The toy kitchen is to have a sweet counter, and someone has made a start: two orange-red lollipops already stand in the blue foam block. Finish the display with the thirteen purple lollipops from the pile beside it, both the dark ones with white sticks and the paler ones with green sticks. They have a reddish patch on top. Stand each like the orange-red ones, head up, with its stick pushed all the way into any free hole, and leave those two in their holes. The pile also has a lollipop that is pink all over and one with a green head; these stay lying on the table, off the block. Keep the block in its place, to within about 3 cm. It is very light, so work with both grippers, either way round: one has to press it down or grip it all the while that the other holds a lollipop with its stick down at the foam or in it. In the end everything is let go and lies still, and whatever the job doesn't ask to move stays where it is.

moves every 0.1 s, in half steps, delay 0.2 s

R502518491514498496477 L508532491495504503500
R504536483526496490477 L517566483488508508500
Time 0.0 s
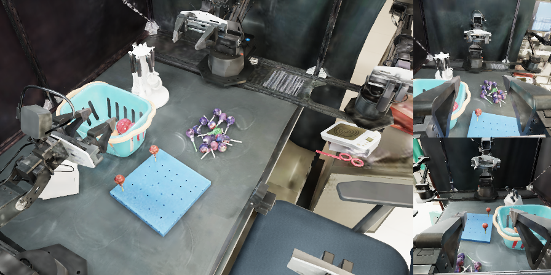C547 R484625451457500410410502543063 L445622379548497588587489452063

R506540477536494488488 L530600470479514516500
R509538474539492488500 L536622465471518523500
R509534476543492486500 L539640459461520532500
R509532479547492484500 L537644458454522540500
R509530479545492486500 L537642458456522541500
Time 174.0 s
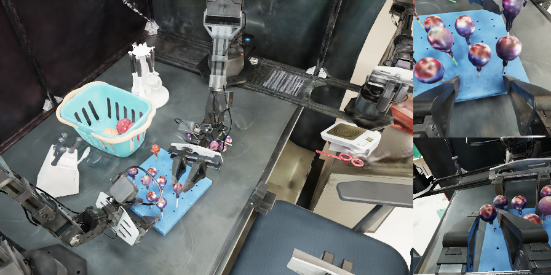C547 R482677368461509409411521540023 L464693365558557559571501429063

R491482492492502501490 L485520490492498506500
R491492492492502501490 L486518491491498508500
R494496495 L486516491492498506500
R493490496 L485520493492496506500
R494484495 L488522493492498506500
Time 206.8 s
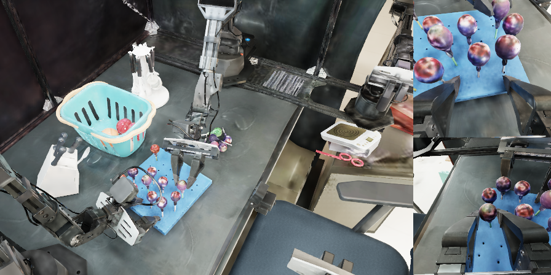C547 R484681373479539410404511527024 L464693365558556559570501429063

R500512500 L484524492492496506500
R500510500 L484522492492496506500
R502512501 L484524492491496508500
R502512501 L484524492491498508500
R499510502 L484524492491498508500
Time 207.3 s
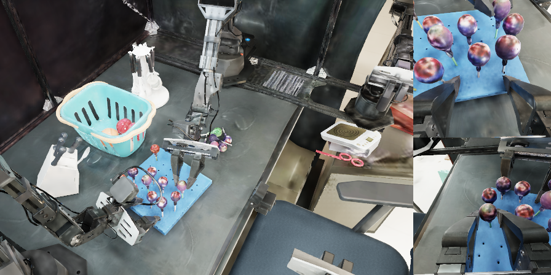C547 R484681373479540411404511527024 L464693365558556559571501429063

R499510502 L485522493492498506500
R499510502 L485520490492498506500
R502510501 L485518490492498506500
R502510501 L484518492492496506500
R502510501 L485522490491496508500
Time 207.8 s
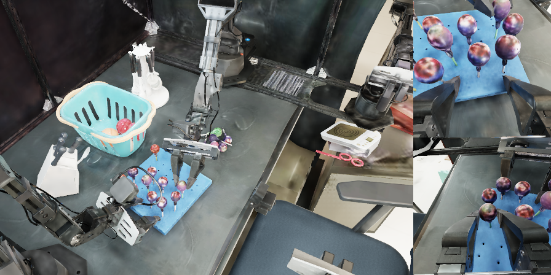C547 R484681373479540411404511527024 L464693365558557559570501429063

R500510503 L486524491492498506500
R500510503 L484526492492498506500
R502510504 L484526492492498506500
R500508503 L484524492491496508500
R500510503 L486520491491498508500
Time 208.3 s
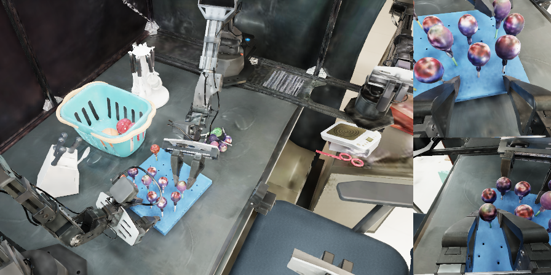C547 R484681372479539410404511527024 L464693365558556559570501429063

R502510504 L485520493491496508500
R500508503 L485520493491496508500
R500510503 L485520493492498506500
R500510503 L485522493492498506500
R500508503 L485524493492498506500
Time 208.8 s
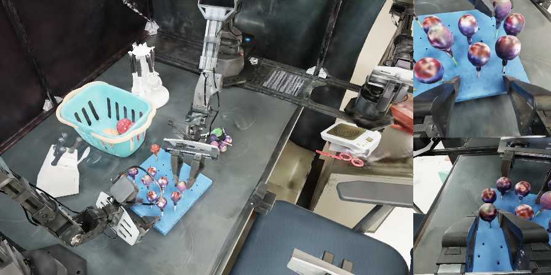C547 R484681372479539410404511527024 L464693365558557559571501429063

R502510504 L486524491492498506500
R502510504 L485524490492498506500
R502510504 L485522493492496506500
R499510504 L485520493492496506500
R499510504 L485520490491496508500
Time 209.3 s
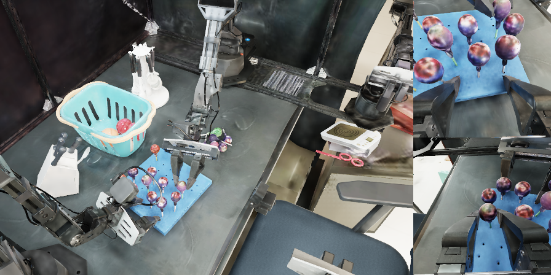C547 R484681372479539410404511527024 L464693365558557559570501429063

R502506504504500498514 L485518493492496506500
R502502504504500498509 L484522492491498508500
R506484521503498500506 L484524492492498506500
R509462536 L485526490492498506500
R526448573509500492500 L484526492492496506500
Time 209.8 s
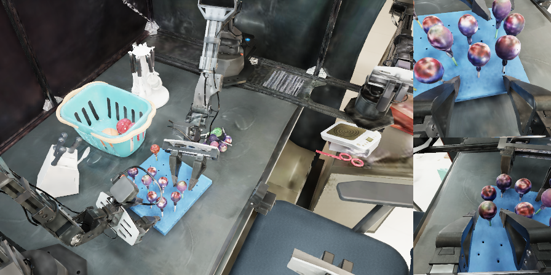C547 R484683373480542412404511527033 L464693365558557558570501429063

R538446601518502481500 L486524491492498506500
R553460621537506471500 L484522492491498508500
R563478632550508464500 L485520493491496508500
R568490626559514463500 L486520491491496508500
R564496617565518465500 L485520493492498506500
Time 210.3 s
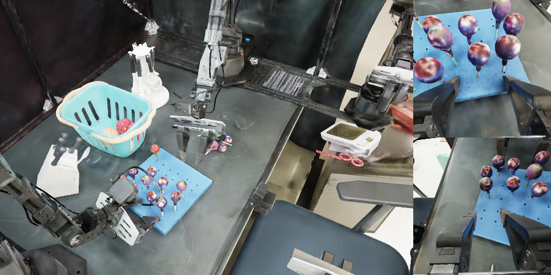C547 R491675394485562423408519533033 L464693365558557559570501429063

R560500619572520479500 L484522492492498506500
R561494618572520484500 L485522490492498506500
R562492613563516492500 L484524492492496506500
R560492609552512499500 L486522491492498506500
R553494593537506502500 L484522492492496506500
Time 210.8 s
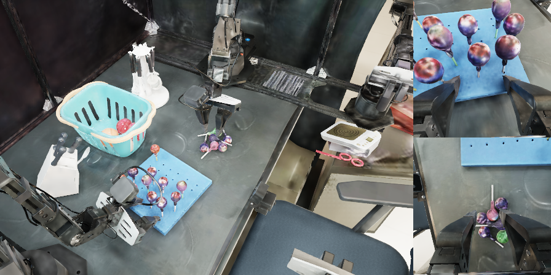C547 R506677421491594468420512558033 L464693365558557559570501429063

R546496579526500503500 L484522492491498508500
R528498551513498503500 L486522491492498506500
R511500527506500502500 L485524490492498506500
R500500513 L485524493492496506500
R498500509 L485522493491496508500
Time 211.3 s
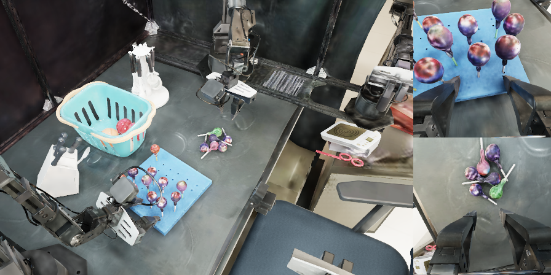C547 R514676435490598486421501561033 L464693365558556559570501429063

R498502509 L484522492491498508500
R499500507 L485520493491496508500
R501500506 L486520491492498506500
L485522490492498506500
L485522493492498506500
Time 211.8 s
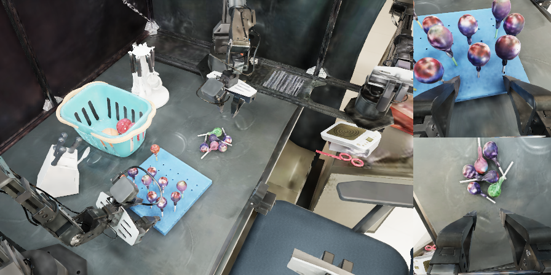C547 R514676436490598486421500561033 L464693365558557559571501429063

L485522490492498506500
L485524490492498506500
L485524490492498506500
L484522492492496506500
L485522493491496508500
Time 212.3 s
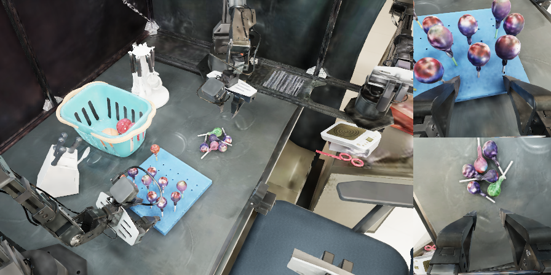C547 R514676436490598486421500561033 L464693365558556559570501429063

L486522491491498508500
R478504477508496499500 L485520493492496506500
R457510452520494498500 L484522492491498508500
R437516432530486491500 L484520492492498506500
R431520430540478483500 L484522492492496506500
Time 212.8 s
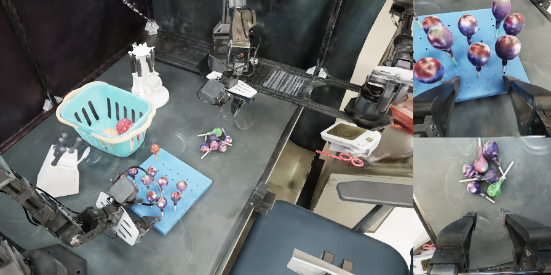C547 R512677433490599491419497558033 L464693365558557559571501429063

R435522434536474478500 L485522493492496506500
R443524437533474475500 L485522493492496506500
R454532449523480478500 L485522493492498506500
R462538458515486481500 L484524492492498506500
R478540477507492488500 L485524490491498508500
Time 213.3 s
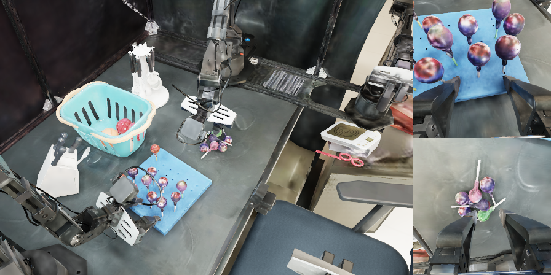C547 R499683421503598518408495539033 L464693365558557559571501429063

R489536491502496491500 L484524492491496508500
R495520496 L485520493492496506500
R495508496 L484522492491496508500
R496504499 L485520493492496506500
L484522492492498506500
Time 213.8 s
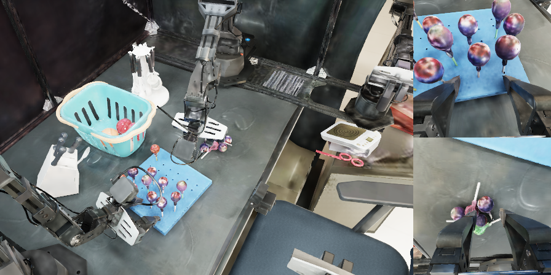C547 R497690418507597522407499535033 L464693365558557559571501429063

R494500501 L484524492492498506500
R494500501 L485524493492498506500
L484524492491496508500
L485522490491498508500
L485522490491496508500
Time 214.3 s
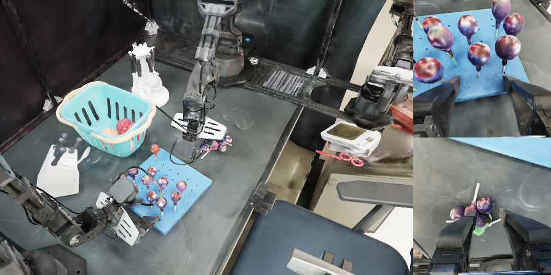C547 R497690418508597522407500536033 L464693365558556559570501429063

L484522492491496508500
L484522492491498508500
L485522493492498506500
L484524492492498506500
R502510501 L484522492492496506500
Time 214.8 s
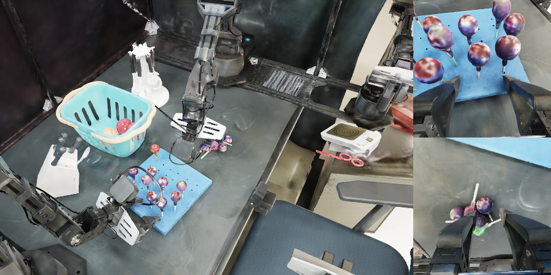C547 R496690418508597522407500536033 L464693365558557558570501429063

R502518504 L485522490492496506500
R499520504 L485522490491498508500
R498516506 L484524492492498506500
R493510505 L484526492491496508500
R491508505 L485524490492498506500
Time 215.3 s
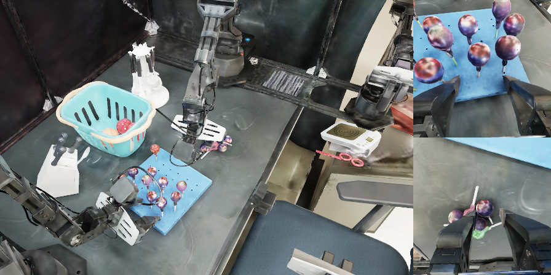C547 R497693419508597522407500536033 L464693365558557559570501429063

R491508505 L486524491491498508500
R489510507 L484524492491498508500
R491512505 L484522492491496508500
R493512505 L485522490491496508500
R495512503 L485520493491498508500
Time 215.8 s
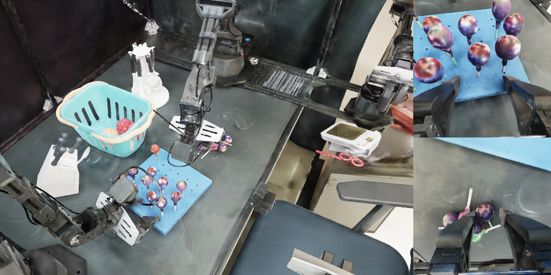C547 R495695420509597521407500536033 L464693365558556559570501429063

R499512504 L484520492492498506500
R500508503 L485522490492498506500
R499504502 L485522490492498506500
L485522493492496506500
L485524493492496506500
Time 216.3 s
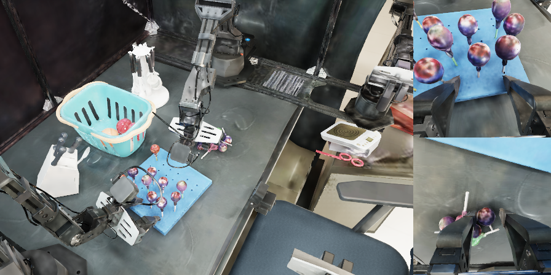C547 R494696421509597521407500536033 L464693365558557559570501429063

L486522491492498506500
L484524492491498508500
L484522492492496506500
L486520491492498506500
L485520490491498508500
L484520492491496508500
L485522493492496506500
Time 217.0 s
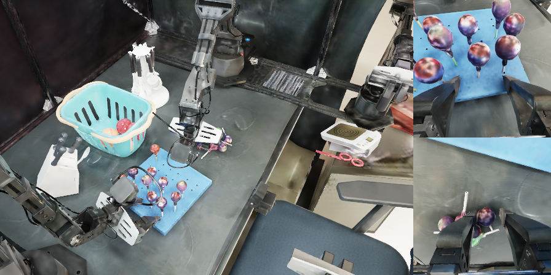C547 R494697421508597522407500536033 L464693365558557559571501429063

L485524493492496506500
L485524493492498506500
L485522493492498506500
L485522493492498506500
R506496502 L484520492492498506500
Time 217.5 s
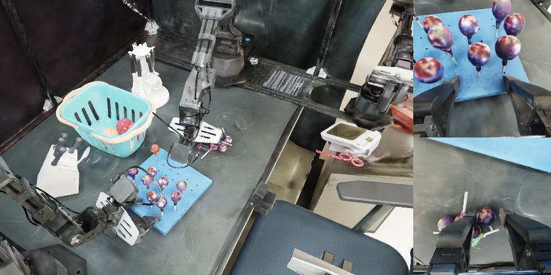C547 R494697421508597522407500536033 L464693365558557559570501429063

R511494506 L486520491492498506500
R510492503 L485520493492496506500
R508492499 L485518493492496506500
R507488495 L484520492492496506500
R505488494 L484522492492496506500
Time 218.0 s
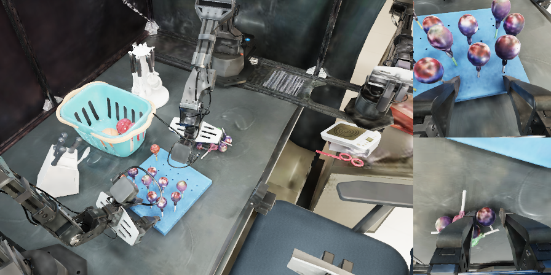C547 R495697422509597523407500536033 L464693365558557558570501429063

R505488494 L485524493492496506500
R507488495 L484526492492498506500
R507488495 L485524493492498506500
R504492495 L485524490491498508500
R503496497 L486520491491498508500
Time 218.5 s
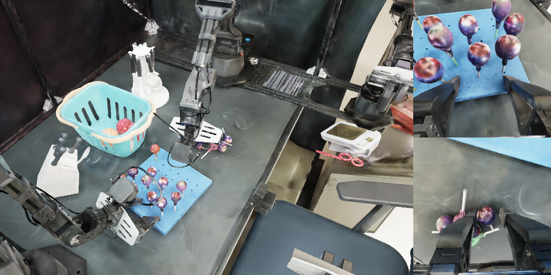C547 R495697422508597522407500536033 L464693365558556559570501429063

L485520490491496508500
L485520493492496506500
L485522493492498506500
L485524493492498506500
L484524492492498506500
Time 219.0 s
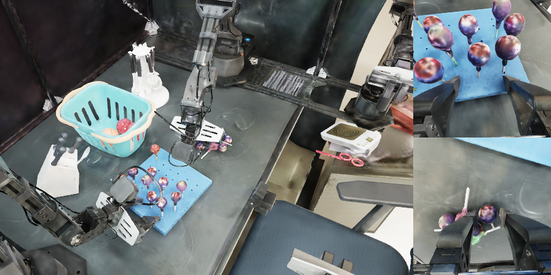C547 R495696422508597522407500536033 L464693365558557559571501429063

L484524492492496506500
L486522491492496506500
L486522491492498506500
L484522492491498508500
L484522494492496506500
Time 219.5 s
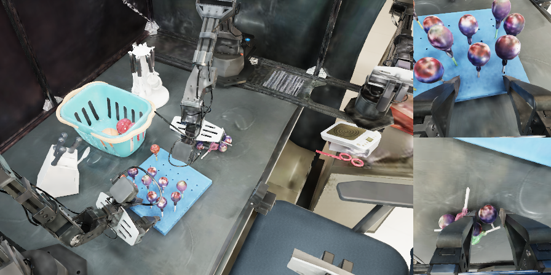C547 R495696422508597522407500536033 L464693365558556559571501429063

R500500500500500500467 L485524490491498508500
R500500500500500500467 L486524491491498508500
R500500500502500501476 L485524493491496508500
R500500500500500500476 L486522491491498508500
R500502500500500500476 L486520491492498506500
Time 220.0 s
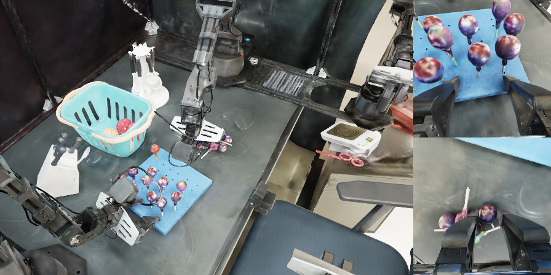C547 R495696422508597522407500536025 L464693365558556559571501429063

R492480475494502501490 L484520492492498506500
R481458451489504501490 L485520493492498506500
R478434445453514500490 L484520492491496508500
R483424455420524499490 L486518491492496506500
R478424467402532505490 L486518491492498506500
